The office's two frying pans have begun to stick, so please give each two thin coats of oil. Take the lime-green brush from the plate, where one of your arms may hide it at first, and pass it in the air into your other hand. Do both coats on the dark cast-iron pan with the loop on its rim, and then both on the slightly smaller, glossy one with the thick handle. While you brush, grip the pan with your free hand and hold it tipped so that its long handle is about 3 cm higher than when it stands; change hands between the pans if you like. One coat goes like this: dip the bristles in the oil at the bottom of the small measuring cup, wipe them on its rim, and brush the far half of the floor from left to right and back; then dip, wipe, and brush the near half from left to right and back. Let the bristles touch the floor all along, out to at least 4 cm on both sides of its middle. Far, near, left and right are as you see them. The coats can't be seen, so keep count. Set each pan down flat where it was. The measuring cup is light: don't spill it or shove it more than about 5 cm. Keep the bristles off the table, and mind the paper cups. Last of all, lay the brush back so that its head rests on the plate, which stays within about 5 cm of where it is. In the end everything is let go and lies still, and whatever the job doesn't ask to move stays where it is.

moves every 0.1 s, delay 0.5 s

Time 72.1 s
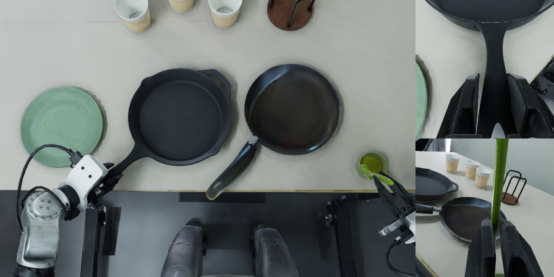C578 R561674270446510584581477555006e568676189 L447703275552569550569500428025e422671208

R468503504498496500496
R464503505498495500496
R456503506499494500496
R467504504499496500496
R468504503499496499496
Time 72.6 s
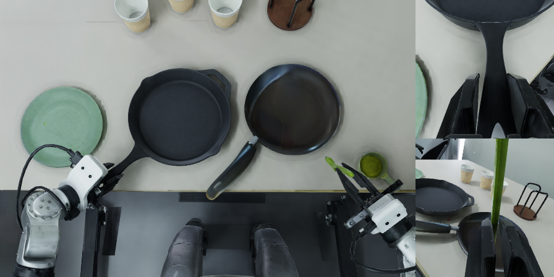C578 R545673273440509579576478561006e568677191 L447703275552569550569500428025e422671208

R464504505499495499496
R457503505499494500496
R468505503498496500496
R467505502498496500496
R463503504499495500496e498505528
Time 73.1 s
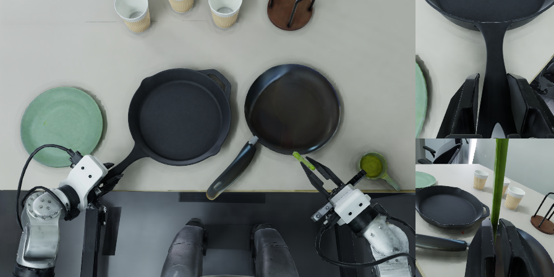C578 R531673275435509575573479566006e569679197 L447703275552569550569500428025e422671208

R456502505499494500496e495506536
R468505502498495500496
R468505502498496500496
R464503504499495500496
R457502506499495500496
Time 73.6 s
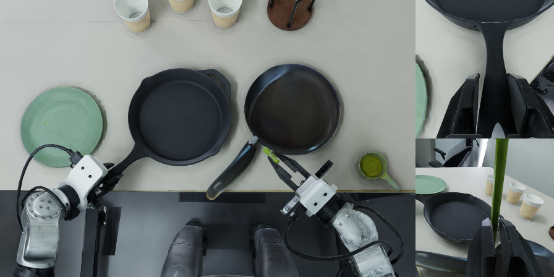C578 R515672278429509570568479571006e568682207 L447703275552569550569500428025e422671208

R469506504498496499496
R468506504499496499496
R464504506500496499496
R457501506500495500496
R469503504500496498496
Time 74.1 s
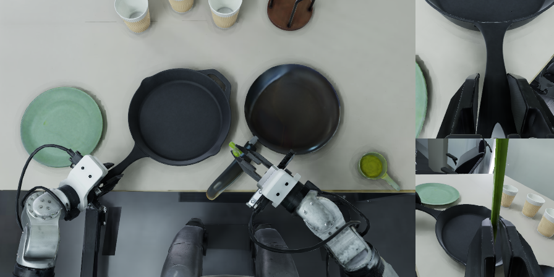C578 R500672281424508564562480576006e564685220 L447703275552569550569500428025e422671208

R468503504500496498496
R463501505500495499496
R455499505500494500496
R467501503501496499496
R470502503501496499496
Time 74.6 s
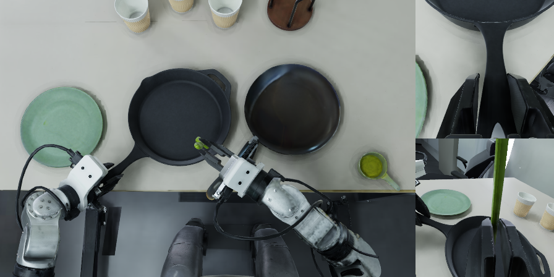C578 R485673283420510559557482580006e555687232 L447703275552569550569500428025e422671208

R471501502502495500496
R470499502502495501496
R475499500502496500496
R478497499503496500496
R482496498503496500496
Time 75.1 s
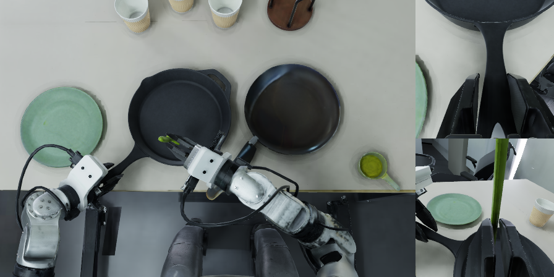C578 R472674286417512555552483583006e546686239 L447703275552569550569500428025e422671208

R485498498503496501496
R488500497503496501496
R489500496503497501496
R489500495503497501496
R489501495503496500496
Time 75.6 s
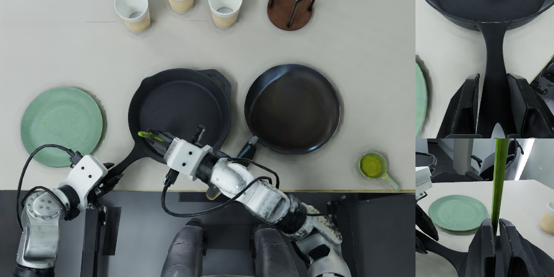C578 R464676288415512551549483586006e540685242 L447703275552569550569500428025e422671208

R490499495503496500496
R491496495503497501496
R491493495503498501496
R492493495503498501496
R492494495503498500496
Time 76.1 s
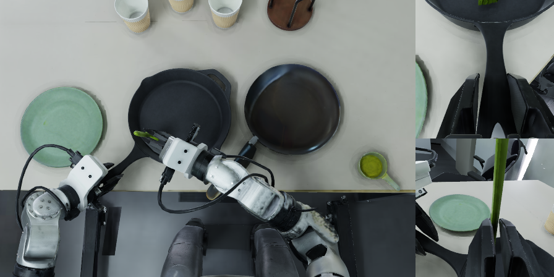C578 R462679289414512549547484587006e539686242 L447703275552569550569500428025e422671208

R493494495503498500496
R495494496
R497496498
R498497498
R498498499
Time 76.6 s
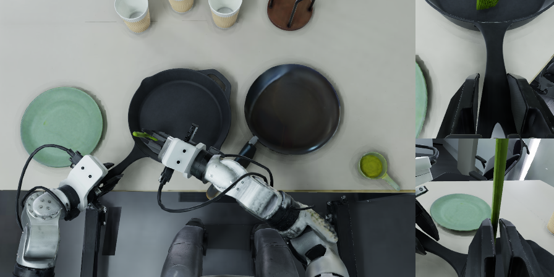C578 R461680288413511548546483587006e539686242 L447703275552569550569500428025e422671208

R499498499
hold
hold
hold
hold
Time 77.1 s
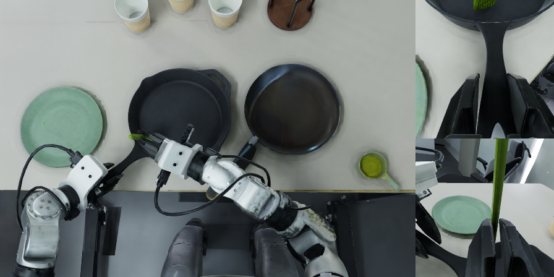C578 R460678288413510547545481587006e538685242 L447703275552569550569500428025e422671208

R500508500
R500515501
R500521501
R499523500
R506515499
R513509499500499498496
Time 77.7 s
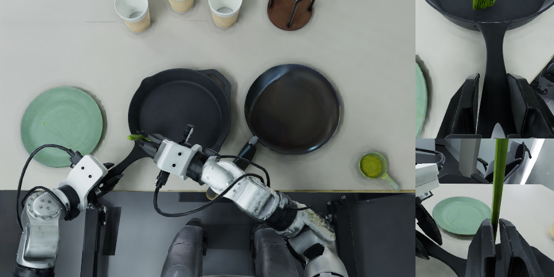C578 R460678287413510547545481587006e538686242 L447703275552569550569500428025e422671208

R525506498501498497496
R532504498501497496496
R535502497501496496496
R536501498501496497496
R536501497501496497496
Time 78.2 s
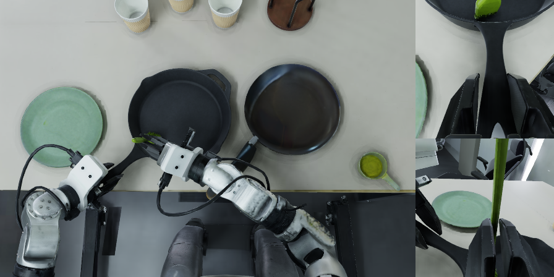C578 R462686288413511548545481587006e541687239 L447703275552569550569500428025e422671208

R536501497502496497496
R530500498501497498496
R524499498501498499496
R506497500
R492497501499501502496
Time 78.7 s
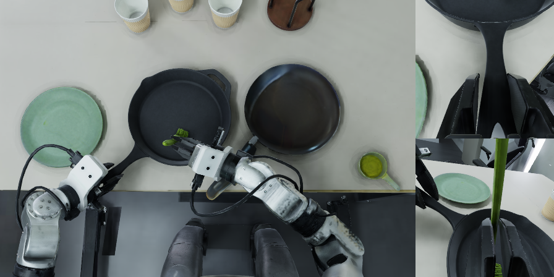C578 R477688287412517544539475589006e552686236 L447703275552569550569500428025e422671208

R477497502498502504496
R470500502497503504496
R467501504497504503496
R466502504497504503496
R466503504497505502496
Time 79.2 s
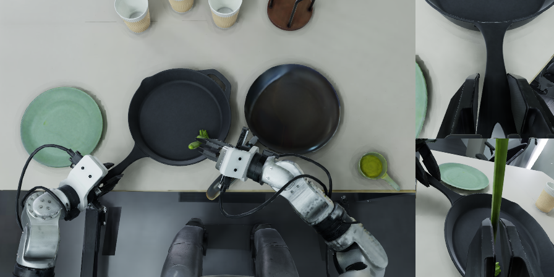C578 R484687286411517541536473589006e556684234 L447703275552569550569500428025e422671208

R466503504497505502496
R472504503498504501496
R478505503498503501496
R489496503499503500496
R496485502500503500496
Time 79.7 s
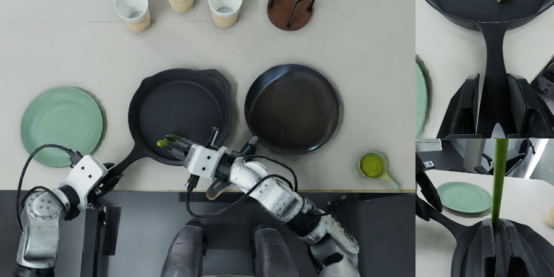C578 R468685286411511544542479589006e546687238 L447703275552569550569500428025e422671208

R506474500500504499496 L500503500501500499490
R512465498500505500496 L499506500502500498490
R511471497499505500496 L499506500
R523485498499505500496 L500506500502500498490
R533494497499505499496 L500507499503500498490
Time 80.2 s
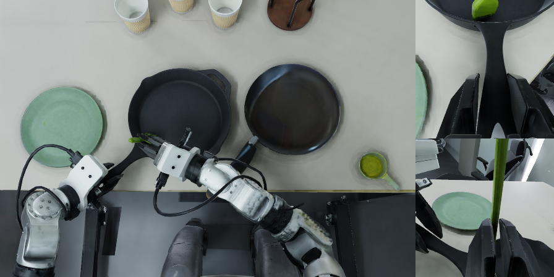C578 R459683288413510549546481586006e537687240 L447703275552569550569500428025e422671207

R539495495500505500496 L499509499503500498490
R539498495500505500496 L499508500503500498490
R539499494500504501496 L499507500502500498490
R540501495500504500496 L499508499502500498490
R530500496 L500506499
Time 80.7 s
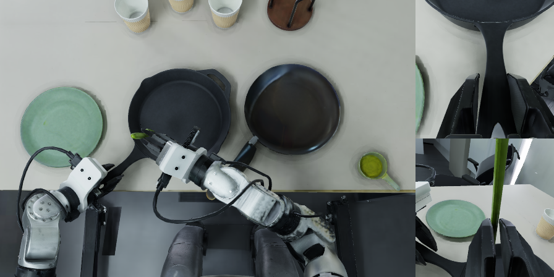C578 R467673287417510555553480582006e540686241 L447706275554566552569499428025e423673206

R530499496500503500496 L500505499501500499490
R534500495500504501496 L500504499501500499490
R541501494501505500496 L500504499
R530499496501503501496 L500503499
R529497496501502501496 L501503499
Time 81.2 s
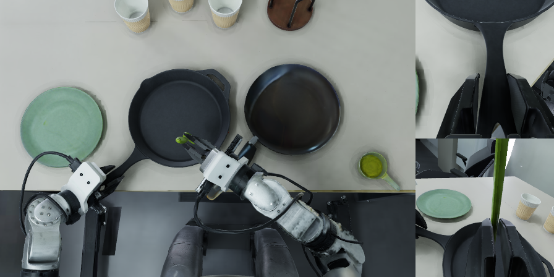C578 R484673285422511561559480578006e553687233 L446708275556563554569500428025e424675205

R534499496501503501496 L501503499
R541501495500504500496 L501503499
R530498497501503501496 L501503499
R530497497501503501496 L501503499499500499529
R535500496501504500496 L501503499499500499529
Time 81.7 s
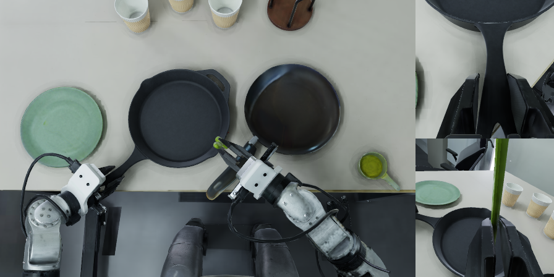C578 R498674283425511566563480575006e562686223 L446709275557561555569501428025e425676204

R543502496500505499496 L500502498499500499522
R533500498501504500496
R533499498501504500496
R537502497500504500496
R544504496499505500496
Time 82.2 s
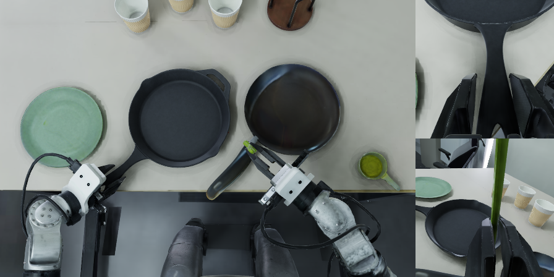C578 R513674281429511570567480571006e567683212 L447709275557561555569500428049e425676204

R534501498500504500496
R535501498500504500496 L500494500
R538502497500504499496 L501489500
R546504496499505499496 L502484500
R535502497500504500496 L502487500
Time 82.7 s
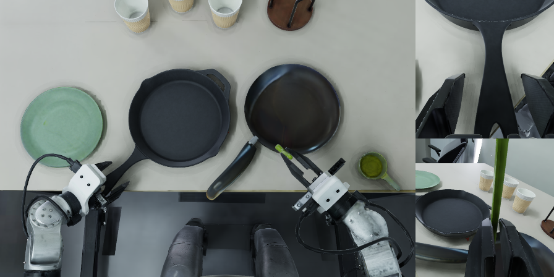C578 R529675279434511574571479567006e569680201 L447710275557561555569500428052e425676204

R536502496500505500496 L507483500
R539502495500505500496 L513478499
R546504495499506500496 L517473499
R537502496499505500496 L513479499
R537502495499505500496 L520487498
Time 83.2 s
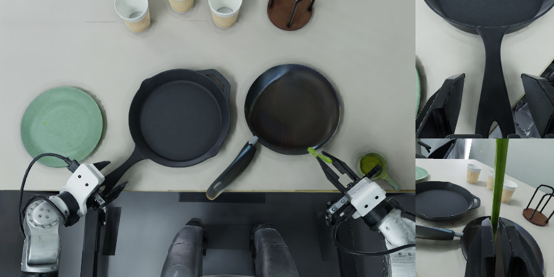C578 R543676278438510578575478563006e570678196 L446706274557561555569501428052e424675204

R540502494499505500496 L527491498500499499500
R547502494499506499496 L535492497501500498500
R535501496500505499496 L526497496
R526500496500504499496 L529502496
R520500496 L535505496
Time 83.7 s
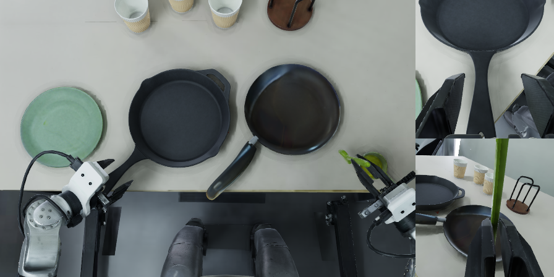C578 R557676276442510581578478559006e570677195 L452698274557561555569500428052e423673205

R521500496499503500496 L543506495499500498500
R517499497 L533508493
R511498497 L533509492
R507498498 L536508493
R506498498 L543508492498501499500
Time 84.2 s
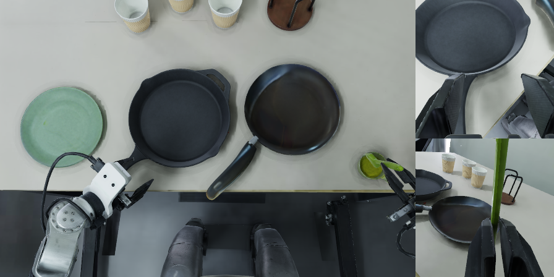C578 R570678274446510584581478554006e571677196 L465695274557558558570502429052e425676208

R505498498 L533510491
R505498498 L531510491497502501500e513510515
R504499498 L530508493498502501500e512507516
R503500499 L532507492
L527508492
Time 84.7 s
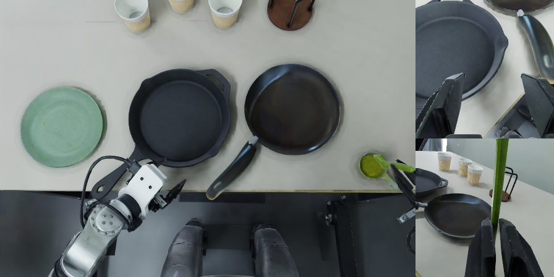C578 R573678274448510585582479553006e571676197 L481695274558556560571501430052e430683215

L522507493498501500500
L517506494e503500507
L515505495e498496507
L514503495
L515502494499503499500
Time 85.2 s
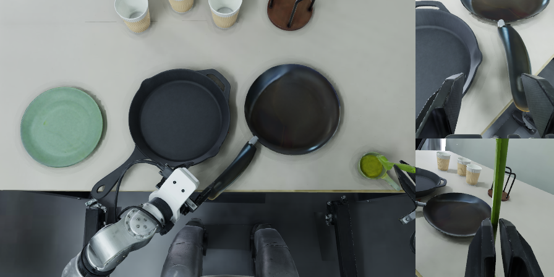C578 R574677274448510585582479553006e572676196 L492697272558556559571500430052e437688222

L514502495
L514502496
L512502495e502499506
L509502495e499498504
L507501495
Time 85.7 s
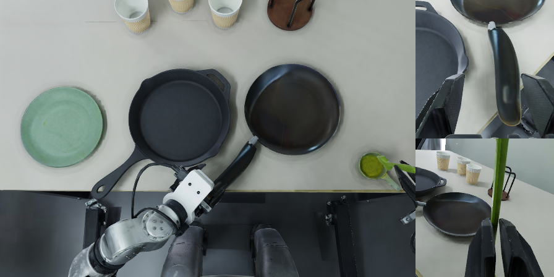C578 R574677274448511585582479553006e572676196 L497699271557557559572500431052e439689225

L506501496
L505501496
L505501496
L504500497
L503500498
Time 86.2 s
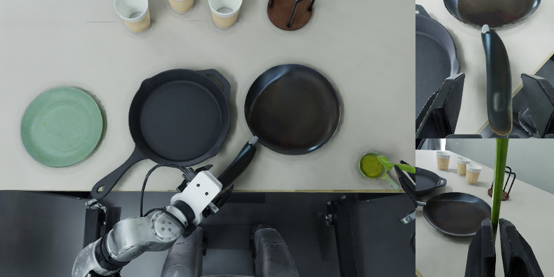C578 R574677274448511585582479553006e572676196 L500699271557557559572501430052e441690227

L502500498
L502500498
hold
hold
hold
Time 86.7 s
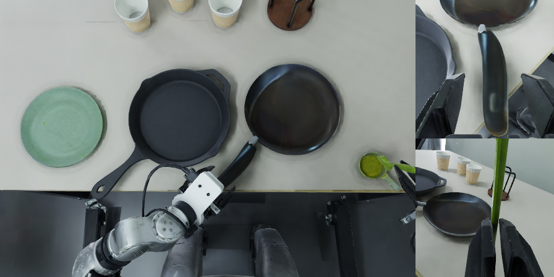C578 R574677274448511585582479553006e572676196 L501699271558557559571501429052e441690227

hold
R500509500 L503507503
R500518500 L506514505500499499500
R499528501 L507521510
R499534500 L508525512
R496526498 L506520511
R493517496 L504514508
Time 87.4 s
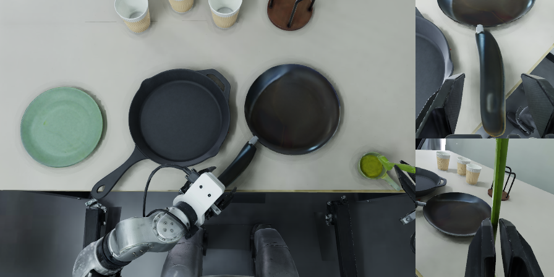C578 R574677274448510585582479553006e571676197 L502700270559557557569500428052e441690227

R491509496 L501507504
R490505496 L500503502
R490500496 L499500501501500500460
R489496495 L499500501501500500460
R489493496 L499500502501500500463
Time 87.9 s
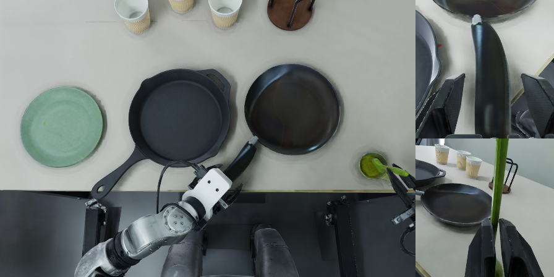C578 R574687273449510585583479552006e569680198 L505708273559557558571499429052e442691226

R491490496 L499500502501499500470
R491490496 L499500501501499500470
R491492496 L499500501501499500470
R492492496 L499497501500500501490
R493493496 L500494502498500502490
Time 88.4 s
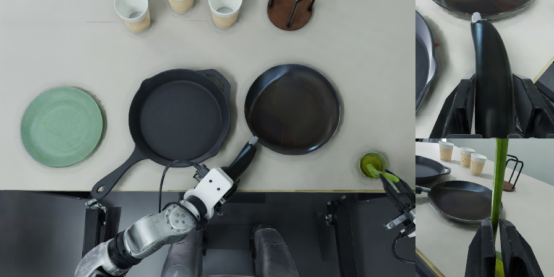C578 R571688271448512585582478553006e567680194 L505709273559557557570499429031e442691226

R494494497 L500491502497500503490
R494494498 L500490502496499503490
R495493498 L500489501496499503490
R496492498 L500489501496500503490
R493484502 L500490500496500503490
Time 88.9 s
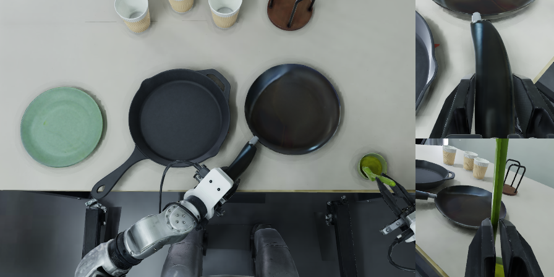C578 R568684269448511585582478553006e567678191 L505709274559557557570500429031e443691227

R490477506501499500496 L500491500496500502490e503493516
R479481514501496500496 L500494500e496491512
R471489521501494500496 L501497499
R468496523500493500496 L503499498
R466502523500493499496 L503499498
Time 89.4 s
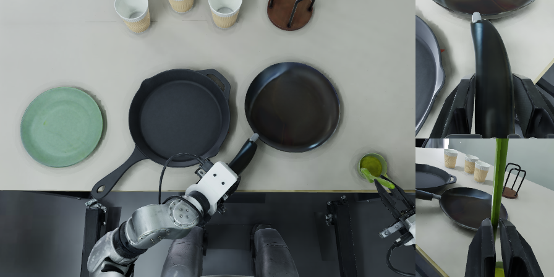C578 R566680268449511585582478553006e568677190 L506704275555563555571500429031e447691232

R466505523499493499496 L503498499
R464505524500493499496 L503498499e494495504
R474505516499495499496 L502499499e494494504
R474506516499495498496 L502499499
R471505520499494498496
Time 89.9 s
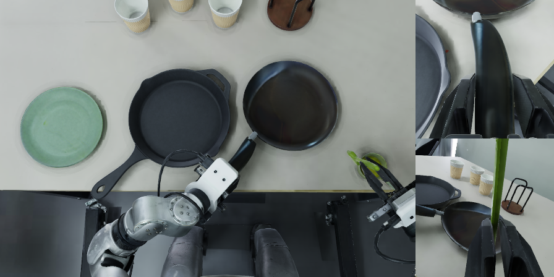C578 R556674277442509581577476558006e571676195 L505703275553565555571500430031e447689235

R465503524500493498496
R476506518499496499496
R476507517499496498496
R472506521499495499496
R466504525500493499496
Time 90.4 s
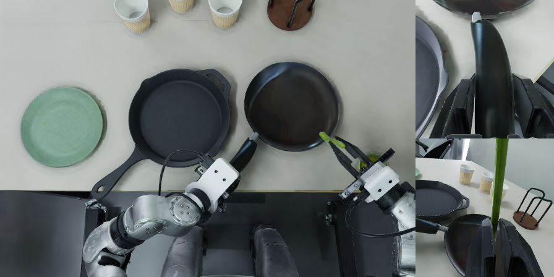C578 R543673286434508575571473565006e571678206 L506703275554565554571499429031e446688236

R475506518499495499496
R478508516499495498496
R479507515500495498496
R478505515501495499496
R480505512501496499496
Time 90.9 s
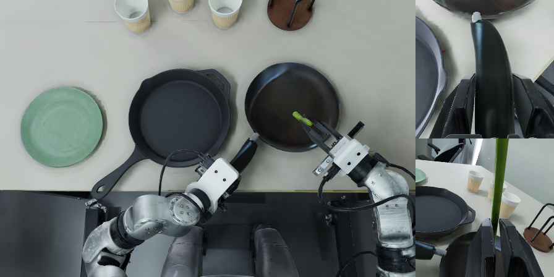C578 R530674296428508569565472571006e570680218 L506703275554565553571499429031e446688236

R483504510501496499496
R486502507501496499496
R489503505502497499496
R490503503502497499496
R491504502502497499496
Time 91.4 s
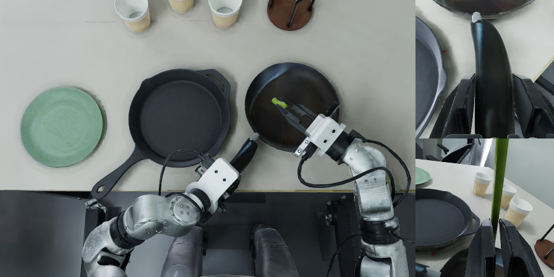C578 R523677302424510565560472575006e566681227 L506703275554565553571499429031e445688236

R491503502502496499496
R491504502502496500496
R492501502502497500496
R493499501502498500496
R493496501502498500496
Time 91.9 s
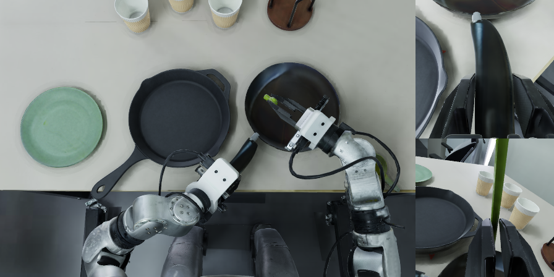C578 R520680304423511562558471577006e564682230 L506703275554565553571499429031e445688236

R492495501502498500496
R493495500
R493495500502498500496
R494497500
R496497500
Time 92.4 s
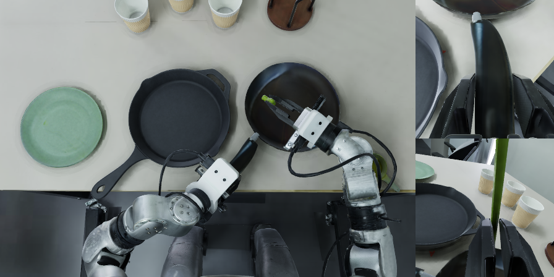C578 R520682305422511561556471577006e563682231 L506703275554565553571499429031e445688236

R498498500
hold
hold
hold
hold
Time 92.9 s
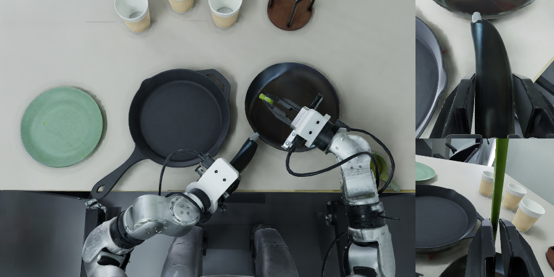C578 R518681305421510560555470578006e562682232 L506703275554565553571499429031e445688236

R499507500
R499515500
R500522500
R502526500
R510519500499503498496
R519512501499505496496
R531509501500508495496
R540507502501511494496
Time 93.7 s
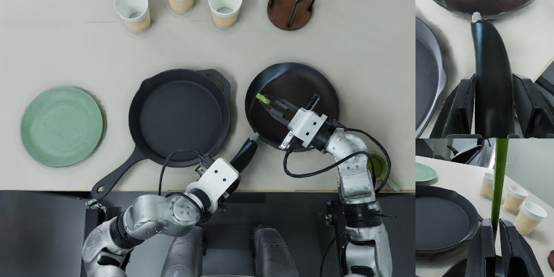C578 R517684305420509559555470578006e561683232 L506703275554565553571499429031e445688236

R544507502502512494496
R545507503501512494496
R539506503501510495496
R534506503501508496496
R512503501500503498496
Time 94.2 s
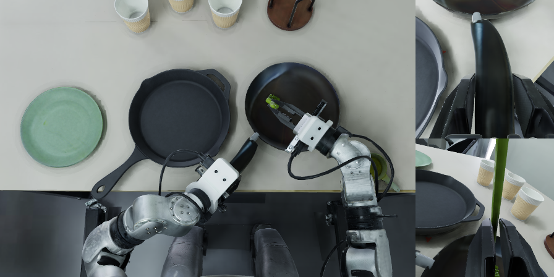C578 R525689305425513565558466574006e562683229 L506703275554565553571499429031e445688236

R495502499499499501496
R476499498498495503496
R465498498497492505496
R475498499497494504496
R474499499497494505496
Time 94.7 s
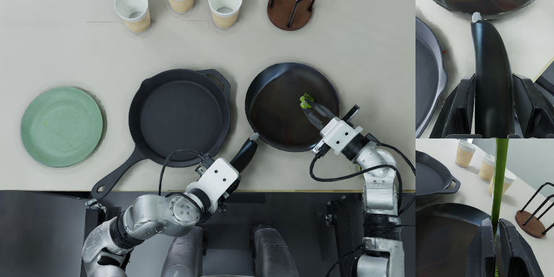C578 R539691306434515574564460566006e565682226 L506703275554565553571499429031e445688236

R469498498497493505496
R475498498498495504496
R480500498498496503496
R481500499498496504496
R485491500498498503496
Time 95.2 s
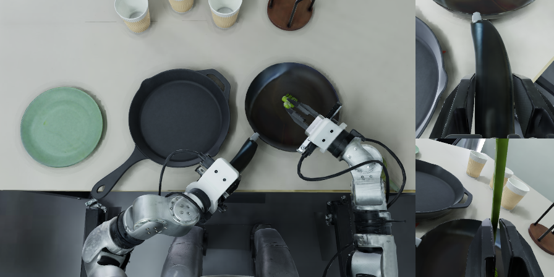C578 R528689306427513567560465572006e563683229 L506703275554565553571499429031e445688236

R494484501497501502496
R504470498497505501496
R511460495498508502496
R523469488498509502496
R531485483497508502496
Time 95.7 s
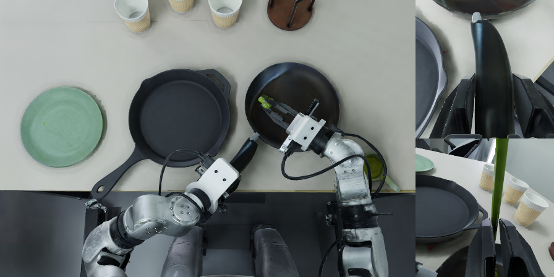C578 R517687305421509561556469577006e561684230 L506703275554565553571499429031e445688236

R534493483498507502496
R534494483499506502496
R535497481499506502496
R538498480500507502496
R528496486501505501496
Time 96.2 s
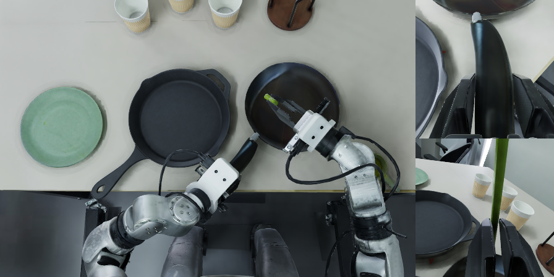C578 R523676301427511567563471573006e566681226 L506703275554565553571499429031e445688236

R529496487501505501496
R533498484500505501496e502499478
R539501480499506501496
R530498486500506501496
R531500486500506501496
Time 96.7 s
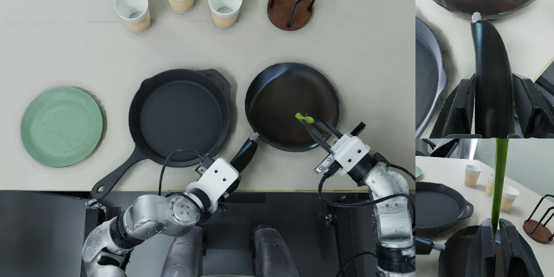C578 R537676293433511574570475567006e571680214 L506703275554565553571499429031e445688236

R535501484499506501496
R541503481499507501496
R532501486499506501496
R531501486499506502496
R530502485499506502496
